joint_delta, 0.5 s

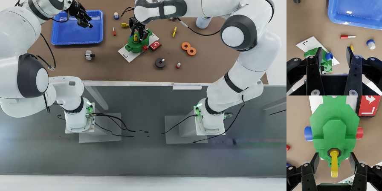R joints 10 15 36 -114 8 127 89, 379 52 98, -18 19 -96, -74 -68 0, 65. L joints 0 -31 -7 -148 -32 121 -89, 405 306 191, 10 -41 -91, 97 23 1, 48. Camera -281 14 1001, 31 -1 -95, 1 -100 1

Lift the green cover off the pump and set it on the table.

R508512499488490527509501 L500500500500500500500499
